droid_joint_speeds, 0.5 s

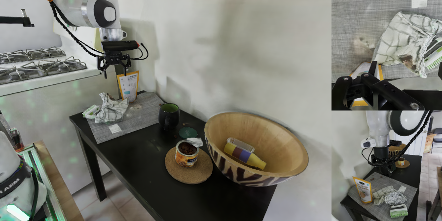R joints -4 5 34 -127 -3 132 -46, 469 264 212, -1 1 -100, -97 24 1, 89. Camera 108 -441 503, 61 60 -53, 72 -69 4

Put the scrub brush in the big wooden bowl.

[0.05, -0.05, 0.07, -0.20, 0.00, 0.16, 0.50, 0.19]
